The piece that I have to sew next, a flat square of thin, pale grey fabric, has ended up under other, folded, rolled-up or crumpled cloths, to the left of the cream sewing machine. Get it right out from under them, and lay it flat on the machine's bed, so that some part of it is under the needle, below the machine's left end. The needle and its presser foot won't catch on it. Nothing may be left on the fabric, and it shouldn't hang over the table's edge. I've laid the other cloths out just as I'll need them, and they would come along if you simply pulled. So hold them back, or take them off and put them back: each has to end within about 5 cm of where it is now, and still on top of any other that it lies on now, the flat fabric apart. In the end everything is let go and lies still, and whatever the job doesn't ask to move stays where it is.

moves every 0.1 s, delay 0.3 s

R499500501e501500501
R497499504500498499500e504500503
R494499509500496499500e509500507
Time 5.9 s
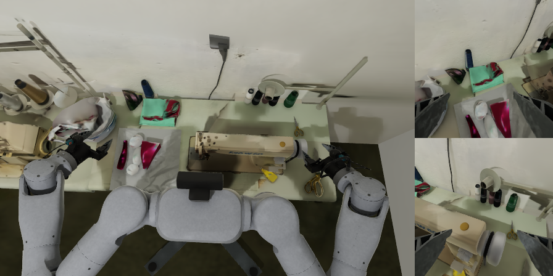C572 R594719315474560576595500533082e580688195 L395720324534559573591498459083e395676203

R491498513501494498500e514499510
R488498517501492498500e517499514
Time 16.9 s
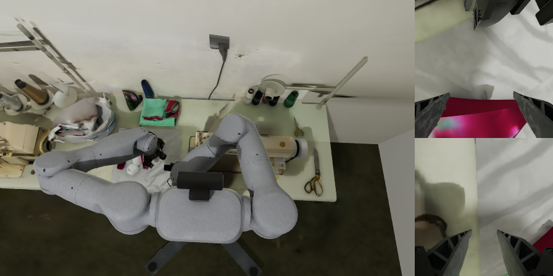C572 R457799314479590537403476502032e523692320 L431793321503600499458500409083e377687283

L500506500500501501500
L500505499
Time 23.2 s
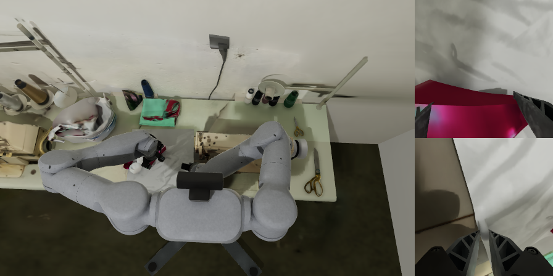C572 R476800314474589538407466517009e554704317 L428799321500600499455499411083e378689285

R509501498e513506493 L498499501
R509502497
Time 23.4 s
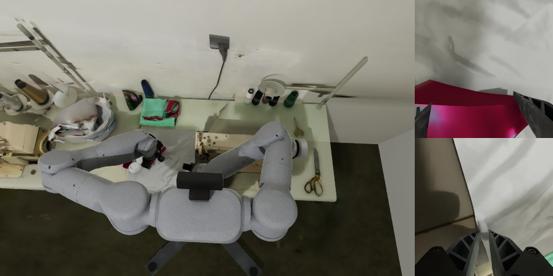C572 R478800313474589538408466517009e556704316 L427799321500600499455499411083e378689284

R507501498499501500493 L498500500
R506501499
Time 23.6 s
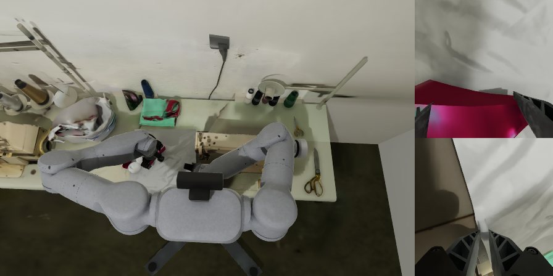C572 R479800314474588539408466517009e558705315 L427799321500600499455499411083e378689284

R506501498
R505501498e510506494 L499500501
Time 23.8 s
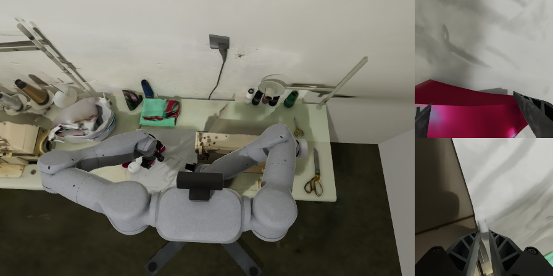C572 R480800313475589539408466518009e560705315 L427799321500600499455499411083e378689284

R505501498e510507493
R506502497 L499499500
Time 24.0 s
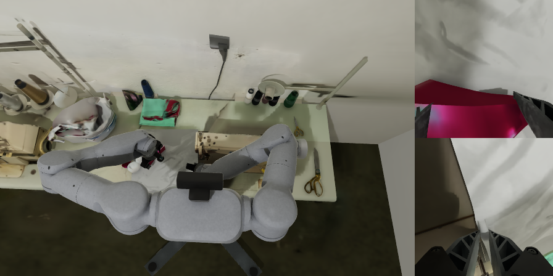C572 R481800313475589539408466518009e561705314 L427799321500600499455499411083e378689284

R506501498499501500493 L499499500
R505500499
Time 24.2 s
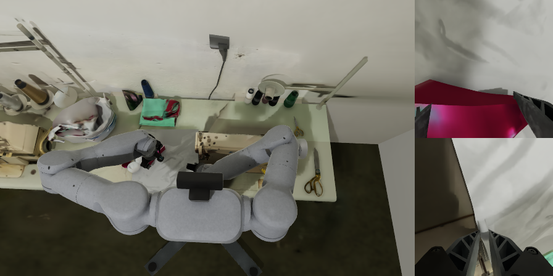C572 R482800313474588539408466518009e562706313 L427799321500600499455499411083e378689284

R504500498
R504501498e508505494 L499500500
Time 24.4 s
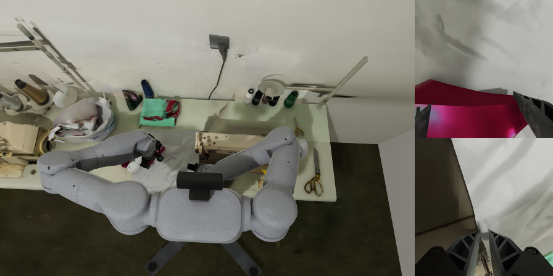C572 R483800313475589539408466518009e563707313 L426799321500600499455499411083e378689284

R505501499e509506493
R506501498
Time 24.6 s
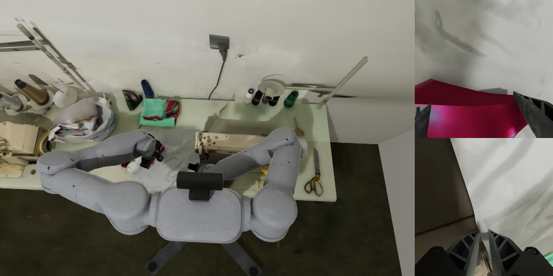C572 R484800313475589538408466519009e565707312 L426799322500600499455499411083e377689284

R505501498499501500493
R503500498
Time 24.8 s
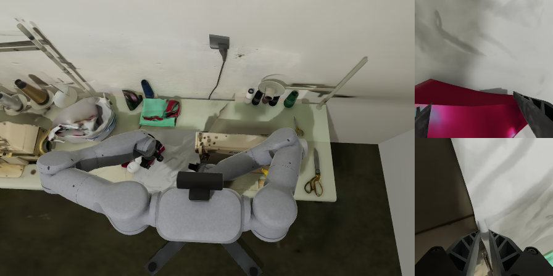C572 R484800313474589539408465518009e566707311 L426799321500600499455499411083e377688284

R502500499
hold
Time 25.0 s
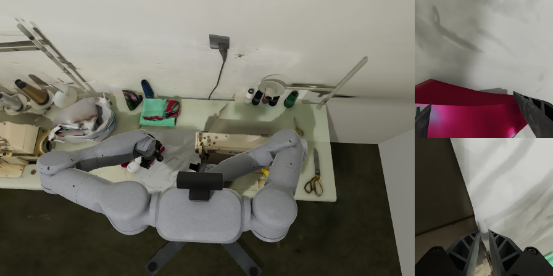C572 R485800313475589538408466519009e567708310 L426799321500600499455499411083e377688284

hold
hold
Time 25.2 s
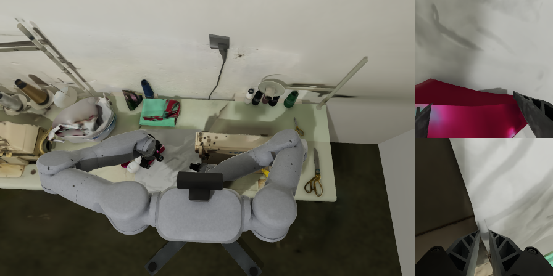C572 R485800313475589538408465519009e568708310 L426799321500600499455499411083e377688284

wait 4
R506500499
R512500499500501500493
R516501500
R516501501500502500493
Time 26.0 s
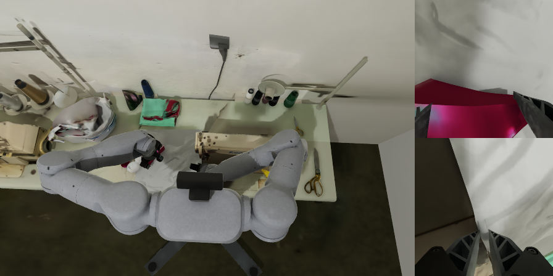C572 R486800313475589538408465520009e568707310 L426799321500600499455499411083e377688284

R517500501
R517500500
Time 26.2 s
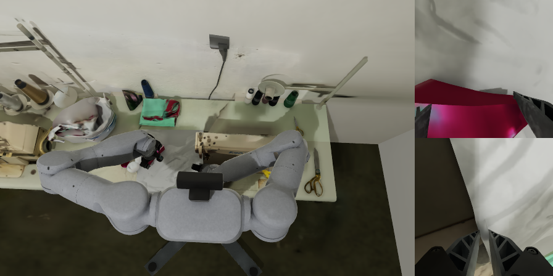C572 R488800312475589538408465520009e570707309 L426799321500600499455499411083e377688284

R516500500500501500493e518499489
R516501501e516500489
